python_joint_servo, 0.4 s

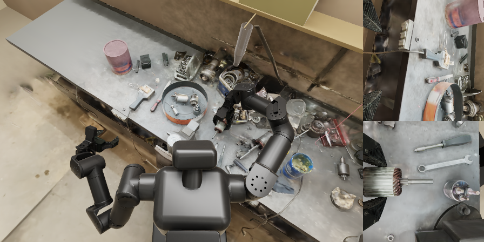R joints -99 -37 124 -72 -17 -29 65, 459 -191 63, -22 14 -96, 56 83 -1, 54. L joints 18 21 46 -132 -4 54 -69, 379 448 142, 76 -30 -58, -37 -93 -2, 95. Camera -191 18 1293, 49 2 -87, 1 -100 -2
right.servo_j([-1.728, -0.638, 2.169, -1.251, -0.296, -0.514, 1.132])
right.gripper.move(0.054)
left.servo_j([0.312, 0.375, 0.810, -2.297, -0.063, 0.946, -1.207])
left.gripper.move(0.095)

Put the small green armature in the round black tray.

right.servo_j([-1.733, -0.640, 2.164, -1.251, -0.299, -0.516, 1.132])
right.gripper.move(0.013)
